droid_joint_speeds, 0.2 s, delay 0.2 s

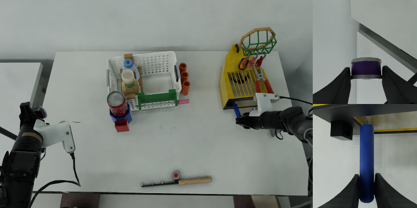R joints -11 100 -46 50 33 -58, 336 -269 45, 35 34 -87, 15 -94 -31, 16. L joints 4 50 -39 23 35 68, 263 369 244, 75 32 -58, -60 -5 -80, 36. Camera 3 14 854, 44 3 -90, 2 -100 -3

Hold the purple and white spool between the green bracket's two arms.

[0.00, 0.00, 0.01, -0.01, 0.00, 0.01, 1.00, 0.09, -0.02, 0.01, 0.02, 0.00, -0.02, 0.72]
